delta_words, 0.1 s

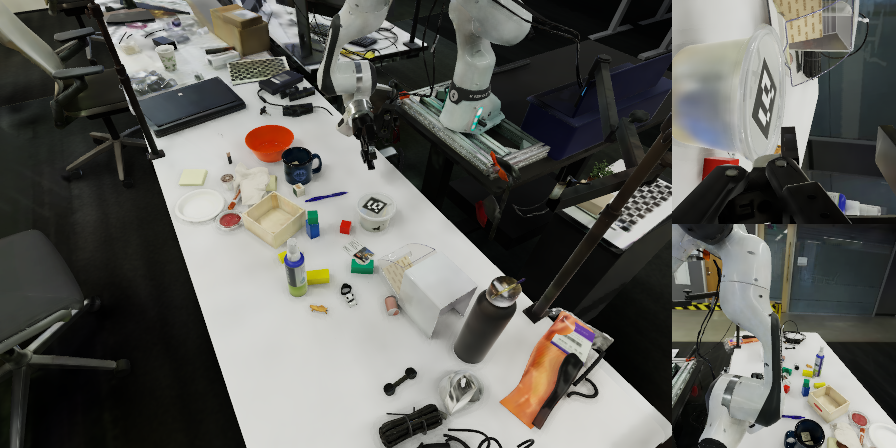R 108 705 923, 16 26 -95, 3 -97 -26, 45. Camera 848, 0 73 69, 100 0 0

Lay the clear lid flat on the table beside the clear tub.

R left 7 down 7 away 1 tipnear 3 cw 1 close 1
